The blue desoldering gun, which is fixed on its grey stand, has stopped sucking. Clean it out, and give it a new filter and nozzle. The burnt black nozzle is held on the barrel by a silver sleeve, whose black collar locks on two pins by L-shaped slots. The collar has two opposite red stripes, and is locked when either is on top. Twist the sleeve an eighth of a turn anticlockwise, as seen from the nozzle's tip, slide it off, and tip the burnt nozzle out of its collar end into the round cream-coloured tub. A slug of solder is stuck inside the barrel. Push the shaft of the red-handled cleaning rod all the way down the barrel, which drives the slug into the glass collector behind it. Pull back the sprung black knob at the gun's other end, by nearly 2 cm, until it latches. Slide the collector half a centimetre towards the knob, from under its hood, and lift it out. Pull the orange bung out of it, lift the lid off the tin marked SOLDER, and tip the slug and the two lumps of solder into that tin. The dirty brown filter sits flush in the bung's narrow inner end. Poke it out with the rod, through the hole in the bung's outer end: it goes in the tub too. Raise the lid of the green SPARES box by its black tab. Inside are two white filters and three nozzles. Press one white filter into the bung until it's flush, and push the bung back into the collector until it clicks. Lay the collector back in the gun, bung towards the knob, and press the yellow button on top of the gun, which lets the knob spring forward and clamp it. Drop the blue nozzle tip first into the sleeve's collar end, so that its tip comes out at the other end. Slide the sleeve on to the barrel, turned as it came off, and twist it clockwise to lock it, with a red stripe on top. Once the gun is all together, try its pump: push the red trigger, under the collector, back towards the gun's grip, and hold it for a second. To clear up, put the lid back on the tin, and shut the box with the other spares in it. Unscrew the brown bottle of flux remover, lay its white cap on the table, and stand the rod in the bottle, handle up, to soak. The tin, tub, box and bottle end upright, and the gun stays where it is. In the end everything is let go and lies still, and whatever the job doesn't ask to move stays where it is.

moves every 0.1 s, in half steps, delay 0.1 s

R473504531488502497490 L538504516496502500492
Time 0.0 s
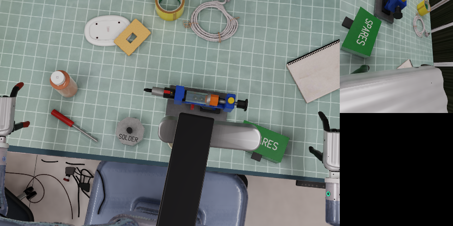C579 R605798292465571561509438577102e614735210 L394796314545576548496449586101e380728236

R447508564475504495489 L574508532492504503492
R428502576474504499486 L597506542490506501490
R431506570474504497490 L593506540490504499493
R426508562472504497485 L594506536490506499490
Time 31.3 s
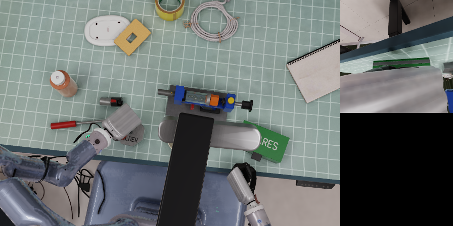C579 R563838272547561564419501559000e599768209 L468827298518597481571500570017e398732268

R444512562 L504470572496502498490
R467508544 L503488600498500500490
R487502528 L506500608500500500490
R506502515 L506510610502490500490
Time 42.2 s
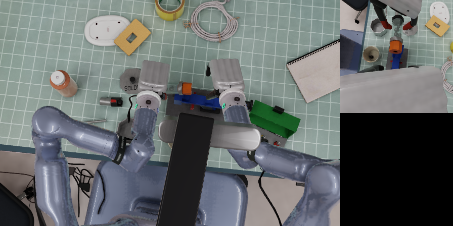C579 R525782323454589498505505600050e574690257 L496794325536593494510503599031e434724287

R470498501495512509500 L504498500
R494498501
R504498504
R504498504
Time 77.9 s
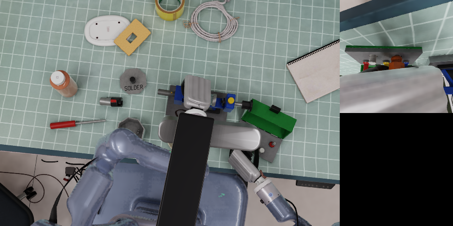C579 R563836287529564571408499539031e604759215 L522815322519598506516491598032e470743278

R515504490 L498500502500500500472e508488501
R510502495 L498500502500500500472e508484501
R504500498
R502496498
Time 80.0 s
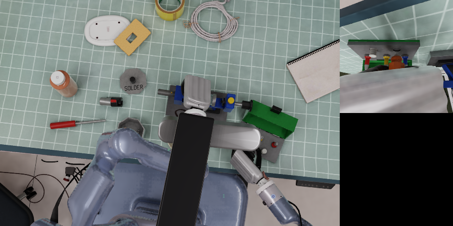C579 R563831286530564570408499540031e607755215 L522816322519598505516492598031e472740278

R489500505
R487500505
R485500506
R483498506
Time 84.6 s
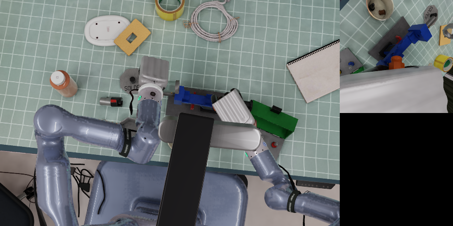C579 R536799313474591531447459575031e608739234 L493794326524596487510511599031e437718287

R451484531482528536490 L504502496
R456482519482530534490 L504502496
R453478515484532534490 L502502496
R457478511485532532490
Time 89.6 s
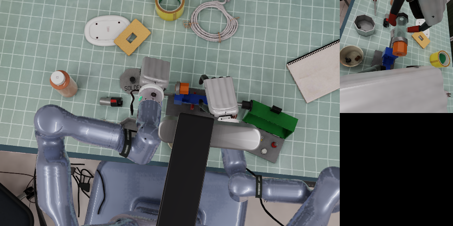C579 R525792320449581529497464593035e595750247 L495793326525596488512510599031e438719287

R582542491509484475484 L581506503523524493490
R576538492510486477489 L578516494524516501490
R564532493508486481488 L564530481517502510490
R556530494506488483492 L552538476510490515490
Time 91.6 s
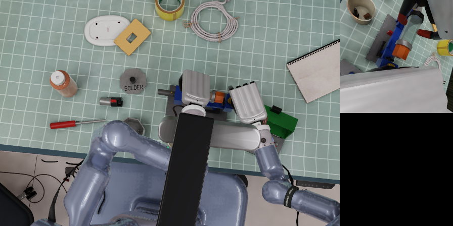C579 R546802317463588531474459587000e608742232 L520803322518598506516492598031e469734281

L498516500
L500510500
L500508502
L498512500
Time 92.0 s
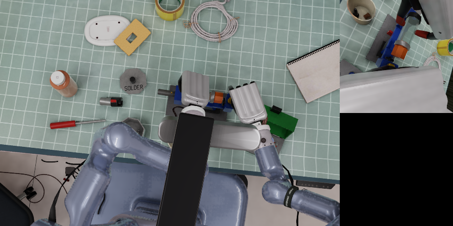C579 R546802317463588531474458587000e608742232 L520806322518598506515491598031e469735281

L498516500
L498510500
L498510500
L498512500
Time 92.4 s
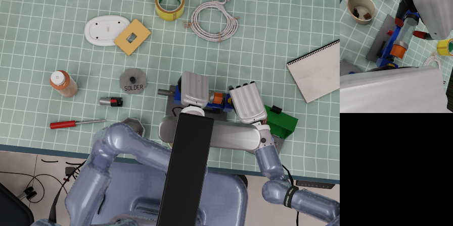C579 R546802317463588531474458587000e608742232 L519808322518598506515491598031e469737280

L498516500
L500510500
L500510500e506494497
L500514500e508496497
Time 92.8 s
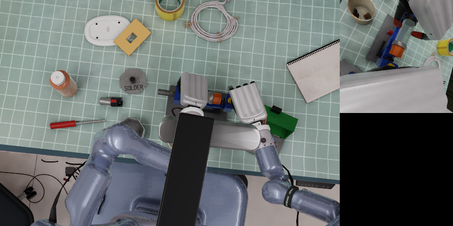C579 R546802317463588531474458587000e608742232 L519810322518598506515491599031e469738280

L498514500
L500508500
L502510500
L500512500
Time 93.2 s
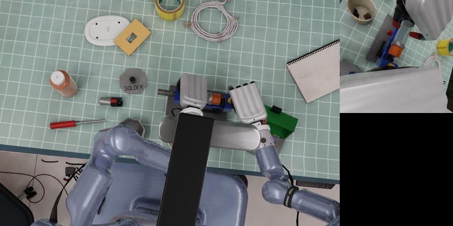C579 R546802317463588531474458587000e608742232 L519812322518598506515491599031e470738280

L500512498
L500512500
L500512502
L500510500e508496497
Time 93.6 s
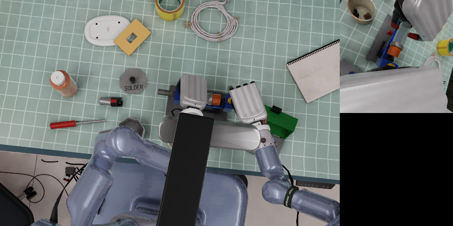C579 R546802317463588531474458587000e608742232 L519815322518598506515491598031e471739279

L500504500e506492499
hold
hold
hold
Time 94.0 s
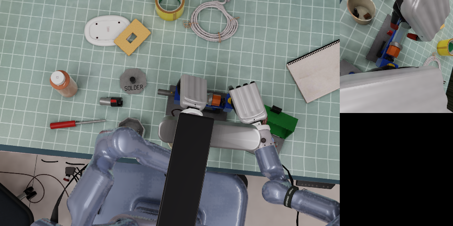C579 R546802317463588531474458587000e608742232 L519815322518598506515491598031e471739279

L500500500500500500525
L500498500500500500525
L500498500500500500518
L500500498500500500505
hold
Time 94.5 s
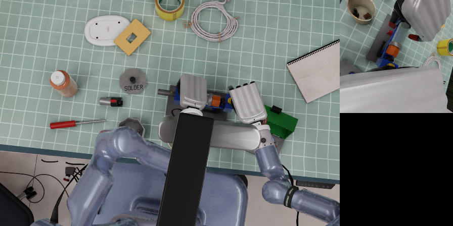C579 R546802317463588531474458587000e608743232 L519815323518598507515491598046e471737279

hold
R500516500 L494468497
R500532500 L485438496498500500500
R500534498 L464428506488504497500
R500526498 L445440508475506495500
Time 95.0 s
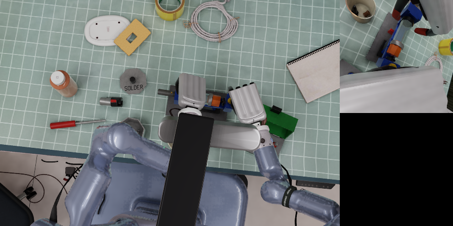C579 R546806318463588531475458587000e607745232 L517808321517598504516493598046e466732282

R500518498 L415458515467508492500
R500514498 L403470517463512490500
R498510498 L399490517475508493496
R498508498 L413502513489506491500
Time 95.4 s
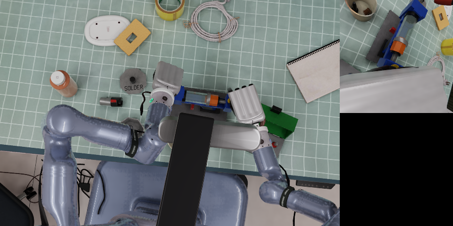C579 R546809318463588531475458587000e606748231 L499801324520596480523515596046e440719287

R498496498 L414522505495508494500
R500484498 L409528510500506496500
R500478500 L406536506504506498500
R498478502 L406538506508506497500
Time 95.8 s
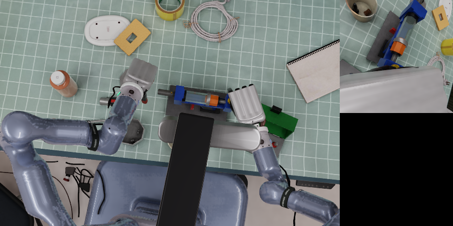C579 R546808317463588531475459587000e607747231 L481805326524594476529516594046e418719282

R496478500 L412542502508502497500
R498480500 L416544501510498499500
R498488502 L417554495516492498500
R498494502 L414564489522484498500
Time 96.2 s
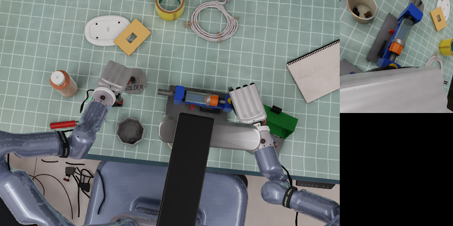C579 R546805317463588531475459588000e607744232 L461815327526596486529506596046e401731270

R498496500 L424568486524476497500
L438566485528472497500
L454556483526474497500
L460550484520478500500e514578448
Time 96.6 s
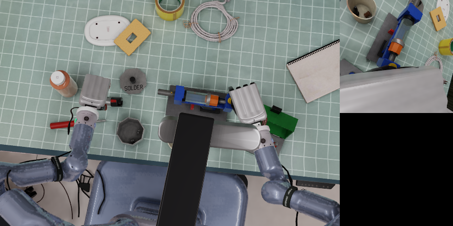C579 R546804317463588531475459587000e607744232 L447828324528596509510487599046e395750256

L479526492510488501500e512538477
L491510495
hold
hold
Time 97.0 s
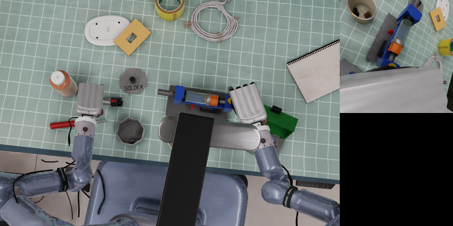C579 R546804317463588531475459587000e608743232 L445831323527595515505483598046e397758251

hold
R514498482508496479514 L502512504
R531496467514492458508 L507524505
R534502458515490454508 L511530505500500500494
R534504460515488454507 L513532505502502500494
R528514461515488454510 L511530505
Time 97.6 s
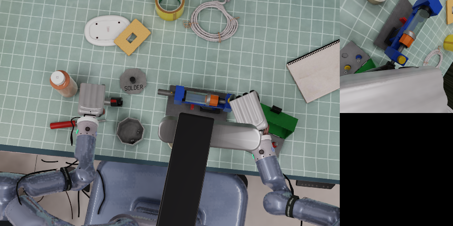C579 R551804311487591538456460581006e609742230 L445836324527595516505482598043e399761251

R526518463515488454509 L508528503
R518532466515486454511 L508522503
R519540470515488452509 L508518501
R517554470513490452507 L506510501500500500460
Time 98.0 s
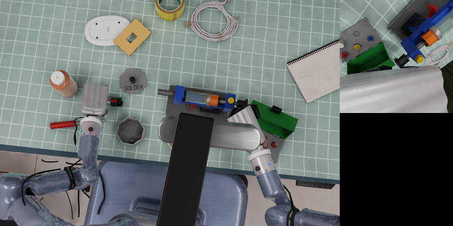C579 R556808304516585550436471571017e609744227 L447841325527595516505482598042e402764251

R517560474511490455505 L504504500500500500460
R518566478509492457500 L504500500500500500479
R518566482510494459500 L502500500500500500479
R512558485506496465500 L502500500500500500479
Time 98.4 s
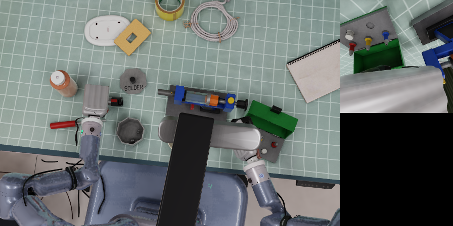C579 R560820300539571559424489564019e606754225 L447842325527595516505482598024e403765251

R511550487505496471500
R505528493504498485500
R502510496
hold
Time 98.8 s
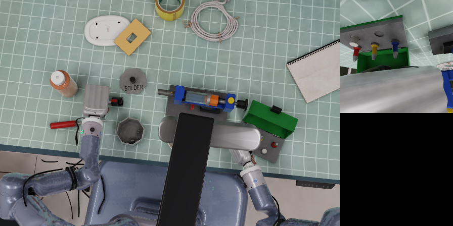C579 R562827298549561562422500562019e602760224 L447842325527595516505482598024e403765251

hold
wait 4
R502514500
R502526500
R502532498
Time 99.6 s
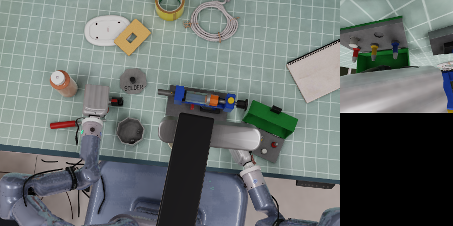C579 R562830298549561562422500562019e601762224 L447842325527595516505482598024e403765251

R500530498
R500528498
R500526500
R500522500
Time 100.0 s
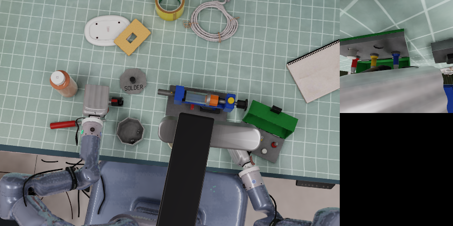C579 R562835298549561562422500562020e598766223 L447842325527595516505482598025e403765251

R500518500
R500510498498500502478
R500502498498500502478
R500500500500500500495
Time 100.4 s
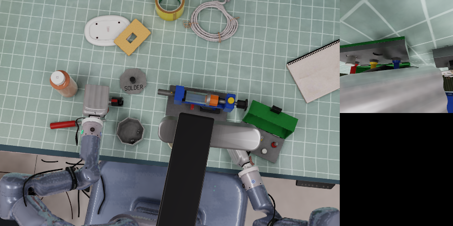C579 R563838298549561562422500562009e597767223 L447842325527595516505482598025e403765251

R500502500500500500495
R500502500500500500495
hold
hold
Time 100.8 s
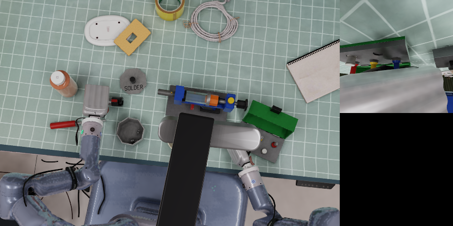C579 R563838298549561562422500562009e597767223 L447842325527595516505482598025e403765251

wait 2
R498474500 L502472502498502498490
R498448498 L506442501
R498434500 L527424511499502488490
R502436502 L550426515498504480490
R501442508495502513495 L566428517495508474490
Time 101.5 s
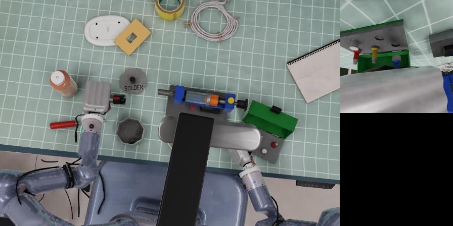C579 R562828298549561562422500562009e602761224 L452831325532594514505484599025e399759254

R497446512493504525495 L576430518493508473490
R496450521490506537495 L581428519493508471490
R497458525487508548495 L585426519491508471490
R499456528489508547495 L580428515489508473490
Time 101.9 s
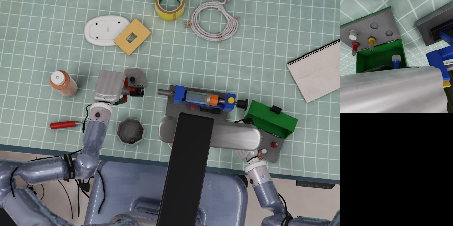C579 R561818300535576555426486566009e607751225 L468817329551586506508489599025e399753260

R497456526489506545495 L582430515489506473490
R497458526487506548495 L580432513487504473490
R497458526487508548495 L582432513485506473490e523450546
R497456528487508546495 L580434513485506473490e525448544
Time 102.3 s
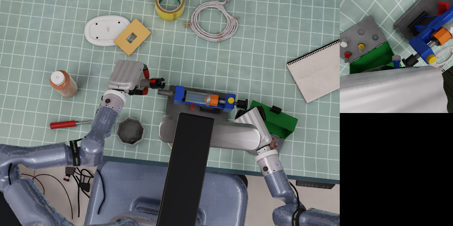C579 R560810305506589545440467573009e610740227 L485803331567574495511497599025e403745268

R495458527487508548495 L574436514487506475490
R497458526489508547495 L576436514485506473490
R499460526487508548495 L582434517483506472490
R499460528487506546495 L580436517483508472490
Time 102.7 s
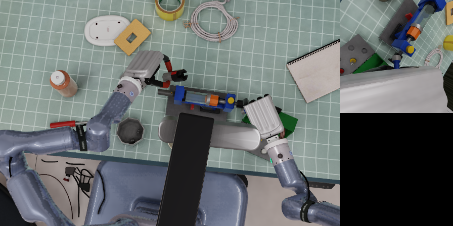C579 R559802310473589536461456581009e611733228 L501791333579559484515507599025e408736276

R499460528489506545495 L574442518483508474490
R497460526491506545495 L562452517485506477490
R495460525491506545495 L552458514490506481490
R491462525491506547495 L527478509495504490490
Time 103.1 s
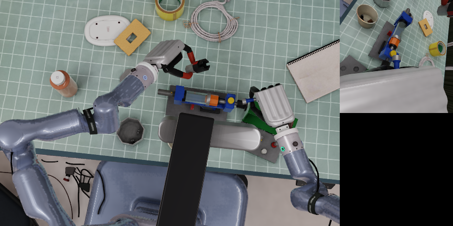C579 R558794315443576530483453587009e611728228 L516781335587541473523515596025e414731281

R489462525491504547495 L507490505
R486464524491504549495 L498498504
R484464522493504549495
R480466522495502549495
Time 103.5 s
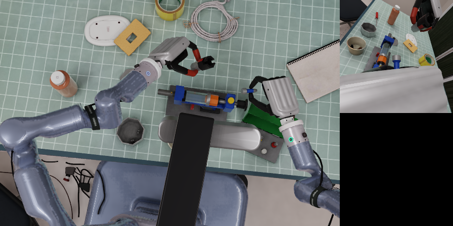C579 R556786320419551528505457590009e611729229 L518779336588539471524516596025e416730281

R478466522497502551495
R476464521497502551495
R474466519497502551495
R474464521500502552495
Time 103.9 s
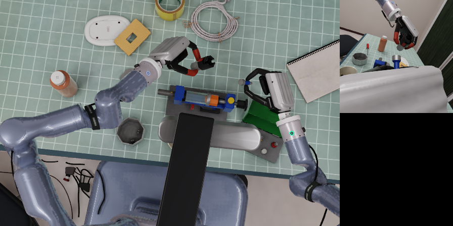C579 R551778324405513529523468592009e609737231 L518779336588539472524516596025e416730281

R472466519500502552495
R472466519500502552495
R472464519500502554495
R472464519500502552495
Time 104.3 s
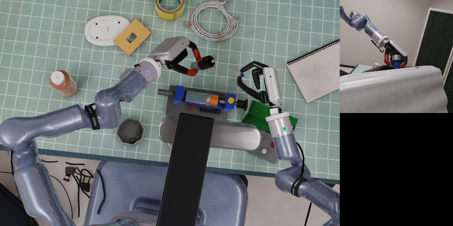C579 R546772327407479530534479592009e606746233 L518779336588539472524516596025e416729281

R472464519500502552495
R472464521500504554495
R472466519498504555495
R472466519498502555495
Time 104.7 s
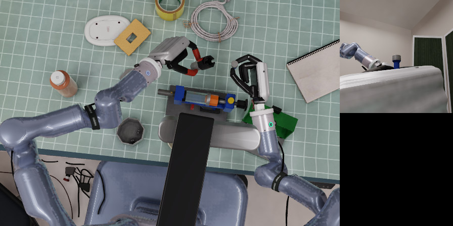C579 R541765331423445533542495591009e599756236 L518779336588539472524516596025e416729281

R472464519500502554495
R466480516500502540495
R463496512499500526495
R465510508500500514495
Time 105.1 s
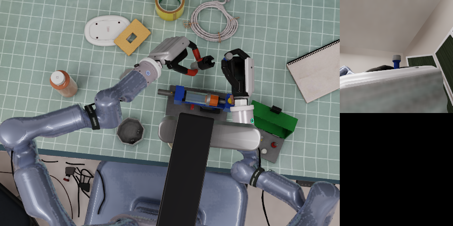C579 R533760335447422534541511590009e590766240 L518779336588539472524516596025e416729281

R466518506
R480512502
R492502499
hold
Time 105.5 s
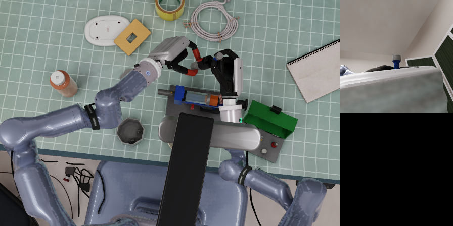C579 R529763335449421534541512590009e585769242 L518779336588539472524516596025e416729281

hold
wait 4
R494504501
R490512501
R488516501
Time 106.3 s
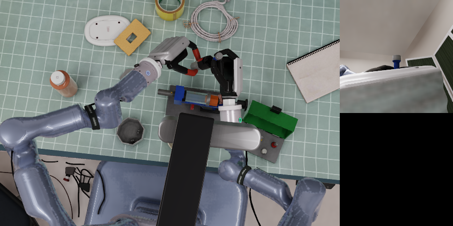C579 R528763336449421534542512590009e584770242 L518779336588539472524516596025e416729281

R488514499
R490512499
R492510499
R496506500
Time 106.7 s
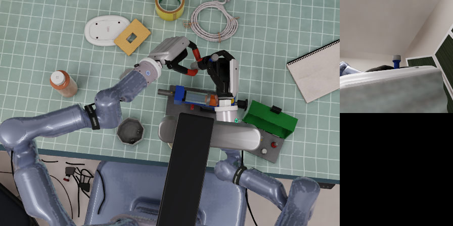C579 R526766336449421534542512590009e582771243 L518779336588539472524516596025e416729281

Re499494510
Re499494508
hold
R502502500500500500530
